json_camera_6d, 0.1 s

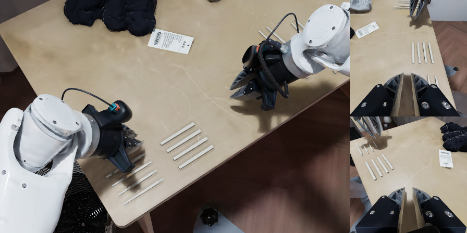R 131 -53 888, -59 34 73, 4 -89 45, 17. L -83 47 836, 47 8 88, 57 73 -38, 18. Camera 820, 0 -46 -89
{"right": {"position": [0.131, -0.053, 0.888], "rotation": [-0.805, -0.296, -0.514, 0.039, -0.891, 0.452], "gripper": 0.017}, "left": {"position": [-0.083, 0.047, 0.836], "rotation": [0.674, -0.675, -0.300, 0.567, 0.733, -0.377], "gripper": 0.018}}

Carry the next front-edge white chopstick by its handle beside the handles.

{"right": {"position": [0.186, -0.071, 0.901], "rotation": [-0.777, -0.486, -0.400, 0.305, -0.846, 0.437], "gripper": 0.017}, "left": {"position": [-0.080, 0.041, 0.839], "rotation": [0.677, -0.673, -0.298, 0.566, 0.735, -0.374], "gripper": 0.018}}
